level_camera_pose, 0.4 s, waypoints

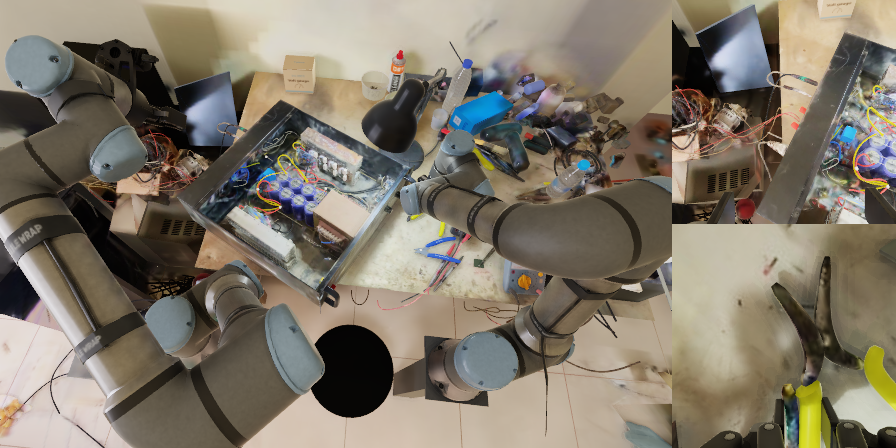R 328 987 595, 1 100 1, 56 0 -83, 27. L -362 583 546, 5 86 50, 99 2 -12, 88. Camera 1011, 2 88 47, 100 -2 0
R582747399501600501556500417027 L410646387505586550599502488088

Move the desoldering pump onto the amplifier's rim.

R584736401500600507569505428046
